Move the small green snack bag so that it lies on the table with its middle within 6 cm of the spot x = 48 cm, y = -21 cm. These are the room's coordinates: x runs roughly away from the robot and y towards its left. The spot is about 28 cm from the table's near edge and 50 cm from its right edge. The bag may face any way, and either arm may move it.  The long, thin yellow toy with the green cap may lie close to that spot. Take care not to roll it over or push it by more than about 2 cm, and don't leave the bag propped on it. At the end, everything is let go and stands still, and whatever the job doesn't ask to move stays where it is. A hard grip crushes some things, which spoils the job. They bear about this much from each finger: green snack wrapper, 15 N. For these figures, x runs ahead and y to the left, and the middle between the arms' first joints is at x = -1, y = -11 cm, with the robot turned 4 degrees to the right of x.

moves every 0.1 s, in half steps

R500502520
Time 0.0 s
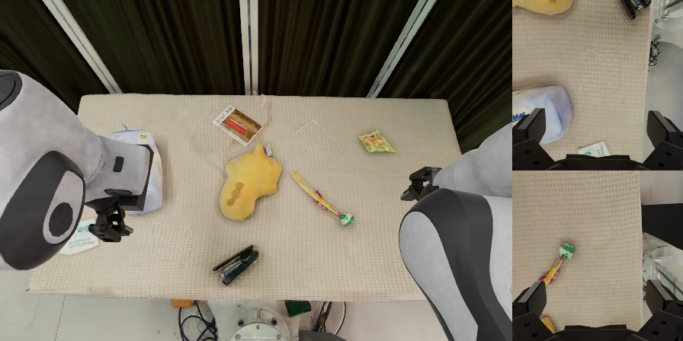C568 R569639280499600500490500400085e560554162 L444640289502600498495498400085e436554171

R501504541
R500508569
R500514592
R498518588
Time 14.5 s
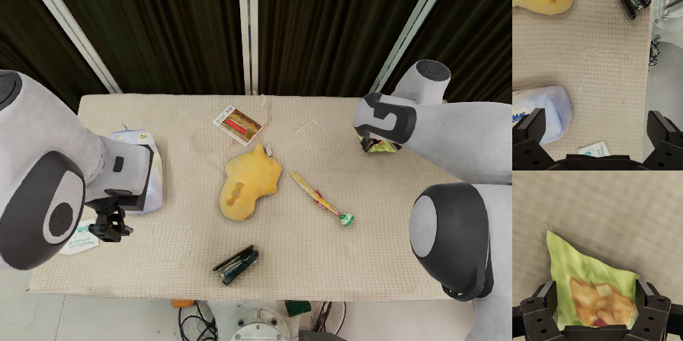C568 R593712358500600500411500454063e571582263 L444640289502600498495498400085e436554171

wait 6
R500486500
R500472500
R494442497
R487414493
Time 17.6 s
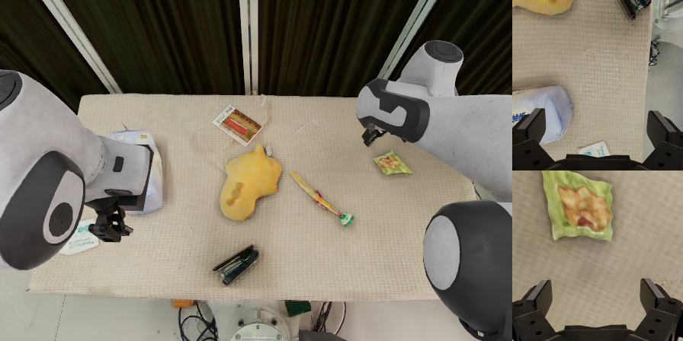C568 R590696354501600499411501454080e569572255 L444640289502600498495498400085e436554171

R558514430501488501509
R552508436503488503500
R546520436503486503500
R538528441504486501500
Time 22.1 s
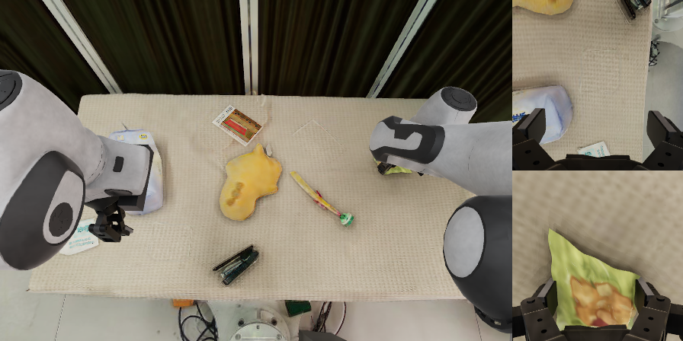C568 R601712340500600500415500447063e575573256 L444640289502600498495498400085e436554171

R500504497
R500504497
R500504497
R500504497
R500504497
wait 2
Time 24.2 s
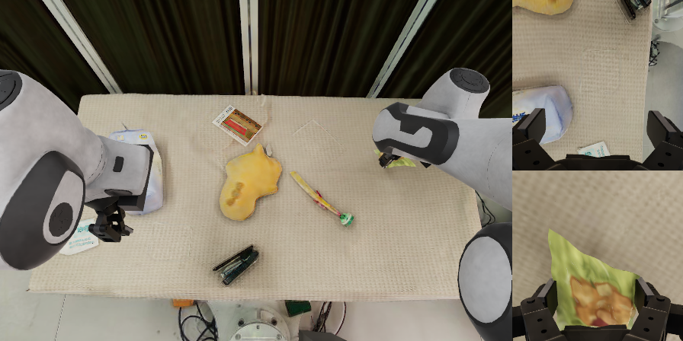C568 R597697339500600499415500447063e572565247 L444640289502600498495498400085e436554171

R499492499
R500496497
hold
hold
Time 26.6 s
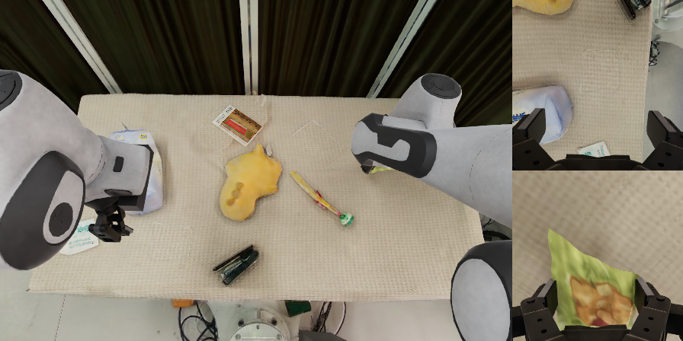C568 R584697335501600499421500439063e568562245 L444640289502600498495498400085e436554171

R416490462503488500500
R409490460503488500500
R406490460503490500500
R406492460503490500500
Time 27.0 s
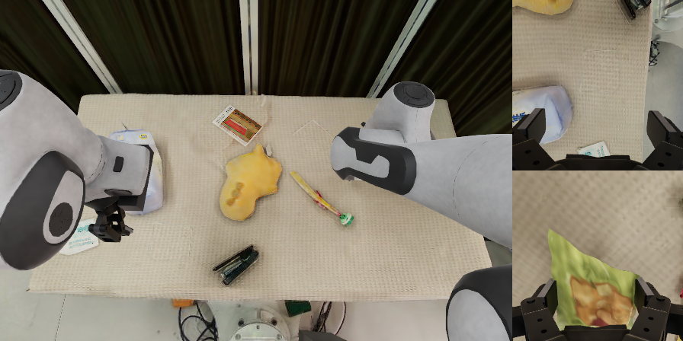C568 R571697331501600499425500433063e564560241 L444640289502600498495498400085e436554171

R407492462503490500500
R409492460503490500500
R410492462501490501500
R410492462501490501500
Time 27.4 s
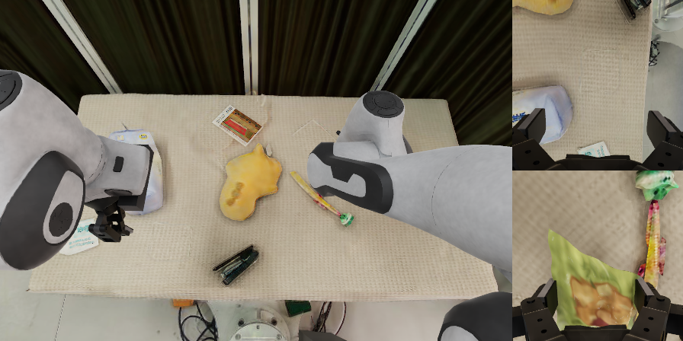C568 R555697325501600498430499428063e560558238 L444640289502600498495498400085e436554171

R410490462503490500500
R412492463504490501500
R410496462504490501500
R410500462503492500500
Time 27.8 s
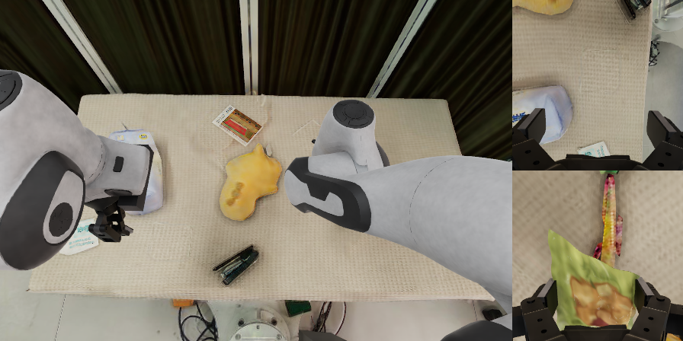C568 R541697320501600499435499424063e557557235 L444640289502600498495498400085e436554171

R419502465503492500500
R440502475
R452506479
R462510484
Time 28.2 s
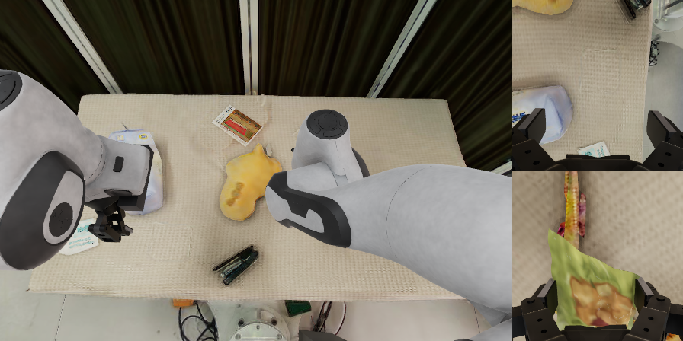C568 R531698316501600499438500422063e554556234 L444640289502600498495498400085e436554171

R466514485
R466516485
R469518488
R473520492
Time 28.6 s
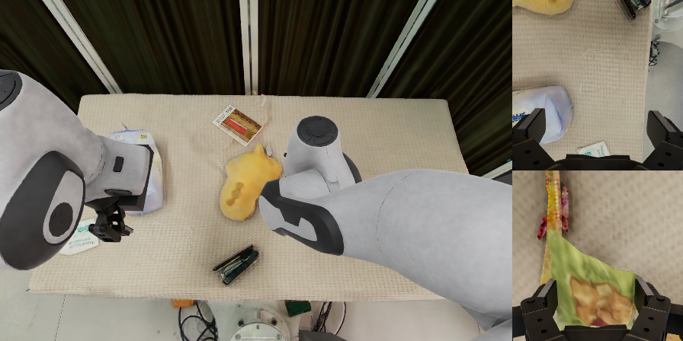C568 R527699314501600499438500422063e553556234 L444640289502600498495498400085e436554171

R479522495
R482526498
R482526498
R482528498
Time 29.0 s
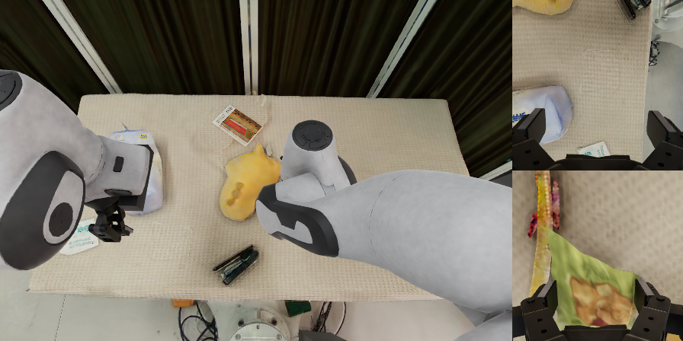C568 R526701313501600499438500422063e552557235 L444640289502600498495498400085e436554171

R483522500
R484516501
R489512503
R490508504
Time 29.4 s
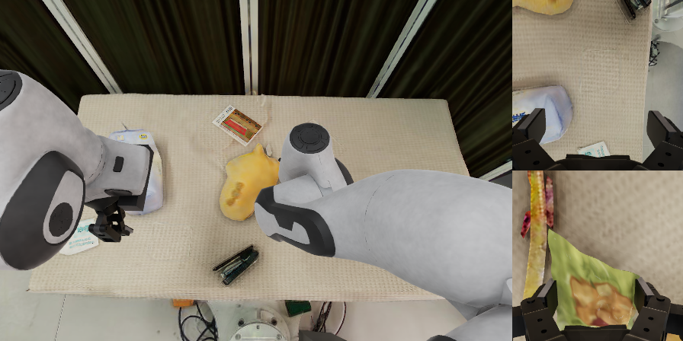C568 R525702313501600499438500422063e551558236 L444640289502600498495498400085e436554171

R490508504
R490508504
R491508503
R494508503
R497506503
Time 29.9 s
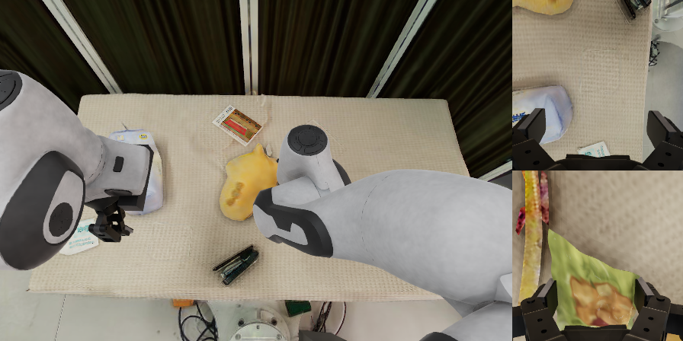C568 R524703313501600500437500422063e551558237 L444640289502600498495498400085e436554171

R500502503
R501500504
R501498504
R501498504
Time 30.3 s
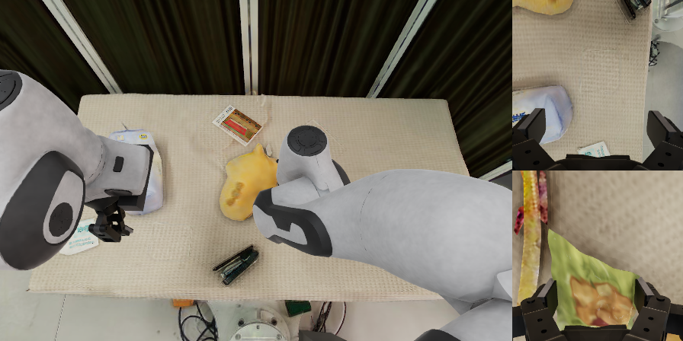C568 R523704313501600500437500422063e551558237 L444640289502600498495498400085e436554171

R501498504
hold
hold
hold
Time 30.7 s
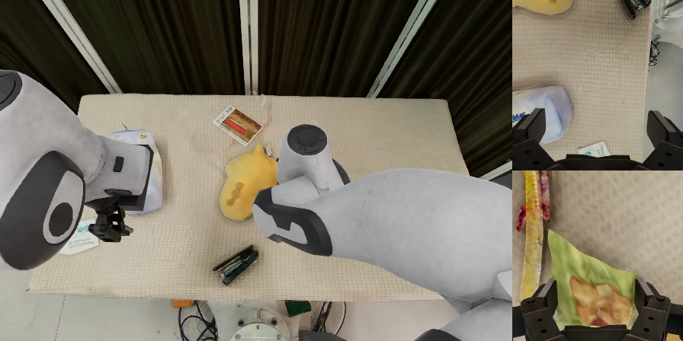C568 R523703313501600500437501422063e551558237 L444640289502600498495498400085e436554171

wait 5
R499510499
R499520499
R500530500
R500532500
R499530504
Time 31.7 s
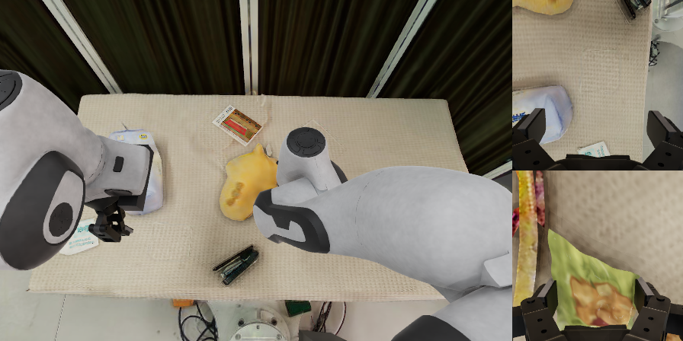C568 R524707312501600499437500422063e551560239 L444640289502600498495498400085e436554171

R500526506
R500522506
R500520506
R501520507
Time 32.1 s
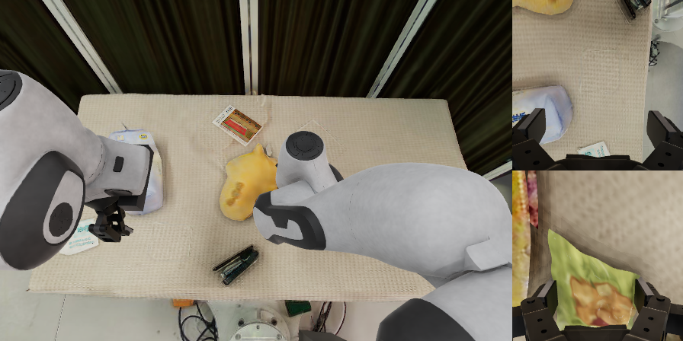C568 R523711312501600499437499422063e550562242 L444640289502600498495498400085e436554171

R501514507
R501508507
R501504507
R501500507
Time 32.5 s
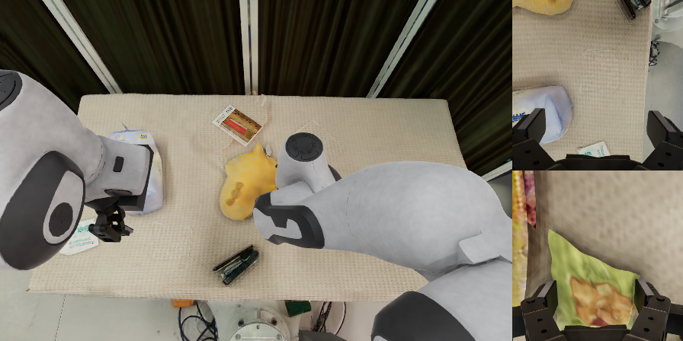C568 R523712313501600499437500422063e550562243 L444640289502600498495498400085e436554171

R501502504
hold
hold
hold
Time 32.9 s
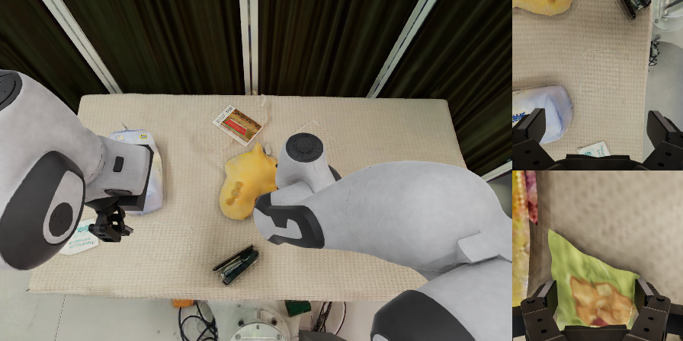C568 R523712313500600500437500422063e550563243 L444640289502600498495498400085e436554171

hold
hold
hold
hold
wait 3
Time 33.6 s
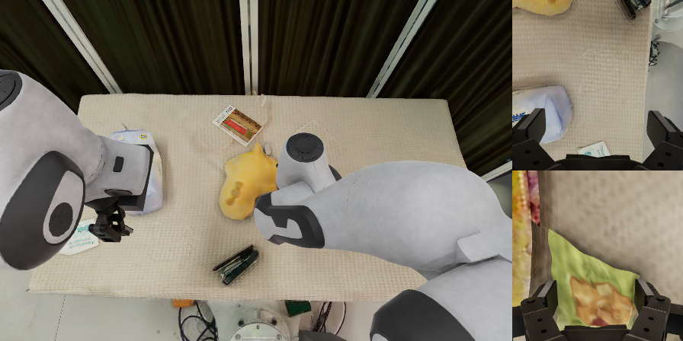C568 R524712314501600500437500422063e549563243 L444640289502600498495498400085e436554171

hold
hold
hold
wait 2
R500500497500500500514
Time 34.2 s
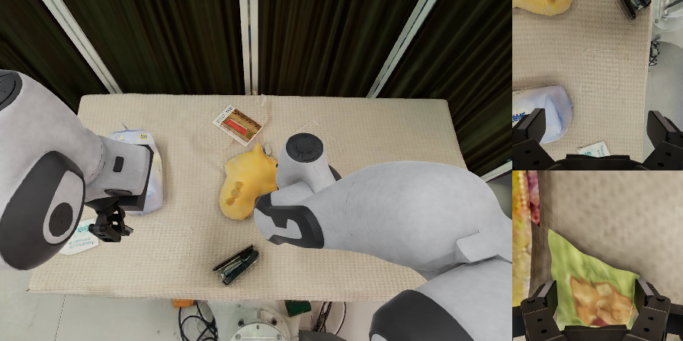C568 R524712314501600500437500422063e549563243 L444640289502600498495498400085e436554171

R500500497500500500514
R500500497500500500514
hold
R500494503
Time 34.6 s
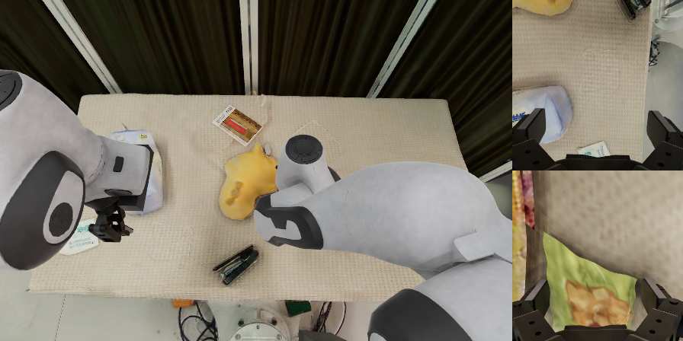C568 R524713313501600500437500422077e549563243 L444640289502600498495498400085e436554171

R501494504
R501494504
R500494503
R501494501
R501494501
R501494501
R501484501
R501472501
R500450500
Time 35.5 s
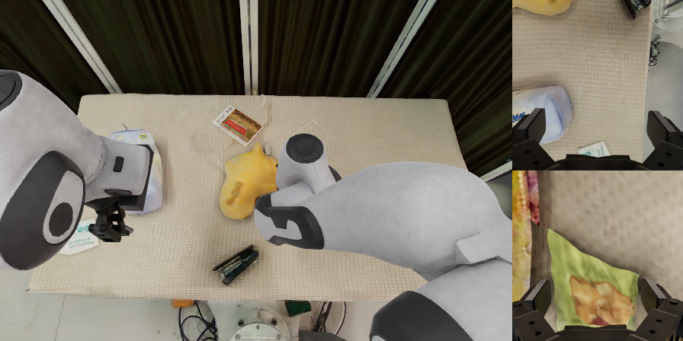C568 R523711314500600501437501422077e550562242 L444640289502600498495498400085e436554171

R501432496
R503406492
R503388489
R502382484
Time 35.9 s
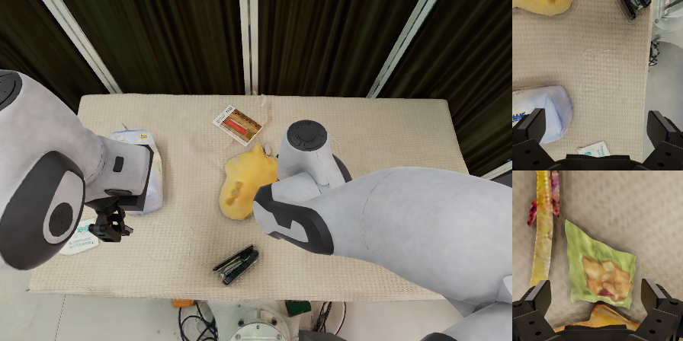C568 R524699316501600502437502422077e552557235 L444640289502600498495498400085e436554171

R500382483
R498400480
R496418479
R495452477494500503500
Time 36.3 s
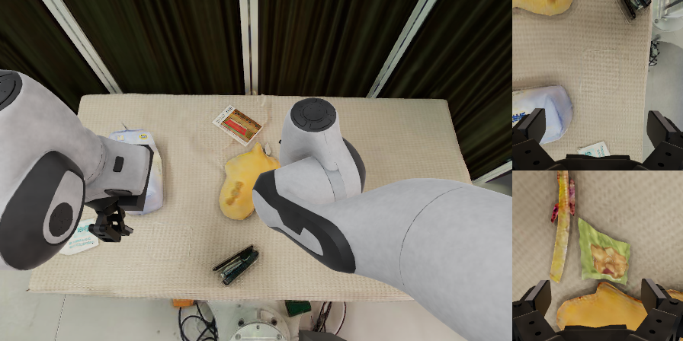C568 R525683316502600503437504423077e554552225 L444640289502600498495498400085e436554171

R493480479493500504500
R492498480493500504500
R492506480493500504500
R490506481493498504500
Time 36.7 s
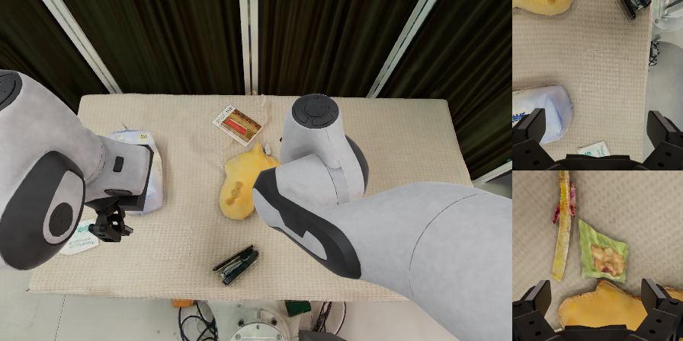C568 R525682315502600502436503423077e555551223 L444640289502600498495498400085e436554171

R492504483494498506500
R493502487496498504500
R499500493
hold
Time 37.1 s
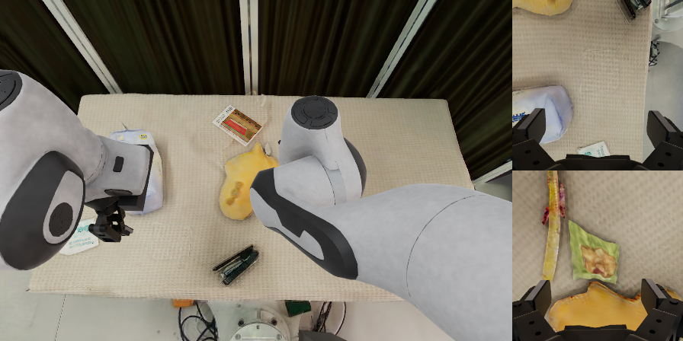C568 R523682313501600500436500423077e555551223 L444640289502600498495498400085e436554171

R503498500
hold
hold
hold
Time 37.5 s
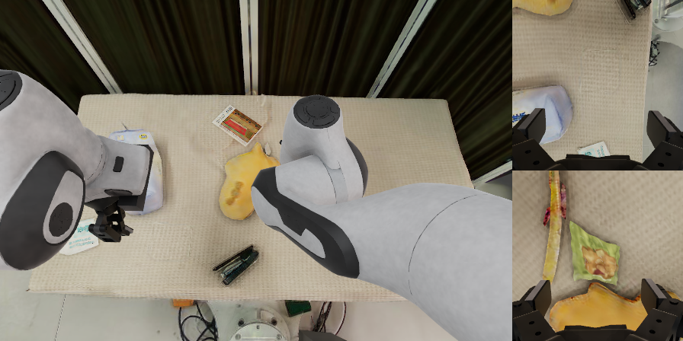C568 R524682313500600500437500422077e555551223 L444640289502600498495498400085e436554171

hold
hold
hold
hold
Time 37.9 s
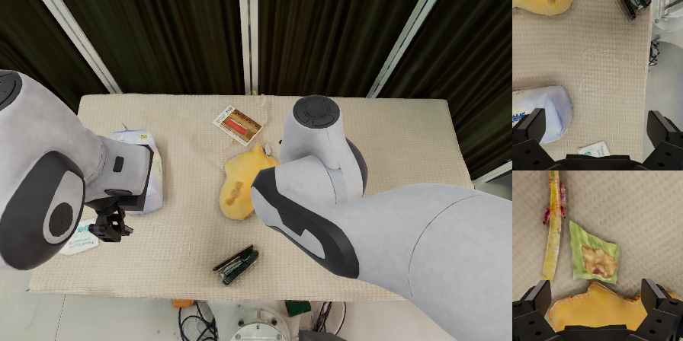C568 R523682313500600500437500422077e555551222 L444640289502600498495498400085e436554171

hold
hold
hold
hold
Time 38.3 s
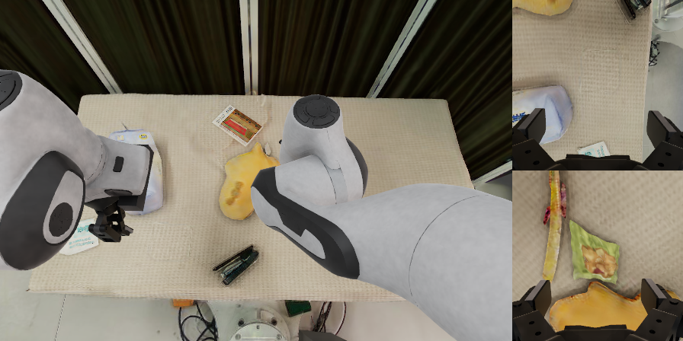C568 R523682313500600500437500422077e555551222 L444640289502600498495498400085e436554171

hold
hold
hold
hold
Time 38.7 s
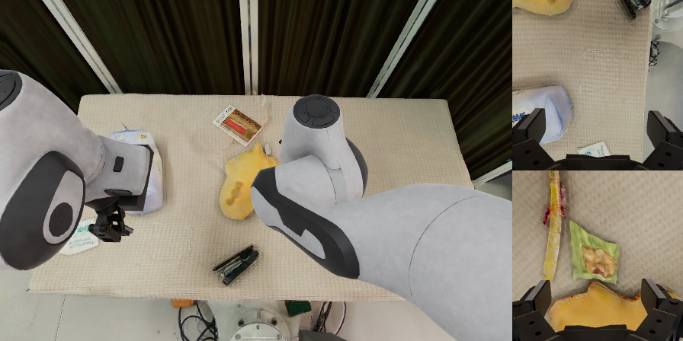C568 R523682313500600500437500422077e555551222 L444640289502600498495498400085e436554171

done
